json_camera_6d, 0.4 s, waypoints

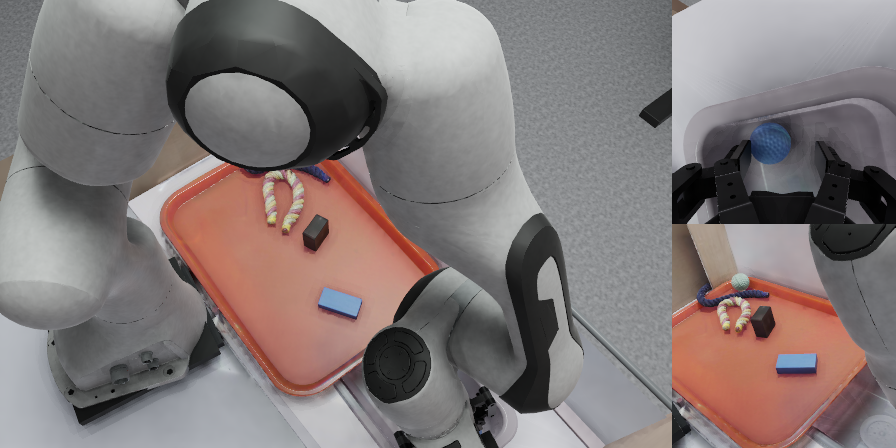R 167 290 830, 34 48 81, -87 49 7, 56. Camera 845, 0 -50 -87
{"arm": {"position": [0.167, 0.290, 0.830], "rotation": [0.358, 0.730, -0.581, -0.871, 0.486, 0.074], "gripper": 0.056}}

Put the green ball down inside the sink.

{"arm": {"position": [0.117, 0.262, 0.761], "rotation": [0.242, 0.769, -0.592, -0.909, 0.394, 0.139], "gripper": 0.056}}
